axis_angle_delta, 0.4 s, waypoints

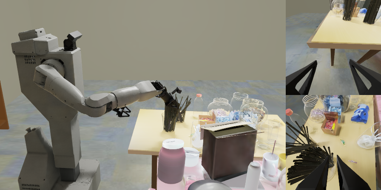R 812 -76 194, 64 25 -73, 24 -96 -12, 21. L 446 239 -5, 93 0 -38, 1 -100 2, 89. Base. Camera 735 -1733 881, -8 94 -34, 100 9 0

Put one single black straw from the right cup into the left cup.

right position: 0.2 0.4 -1.9; rotation: -0.34 0.89 0.31 1.0; gripper: 2.1
left position: 0.0 0.0 0.0
base: 0.0 0.0 0.0
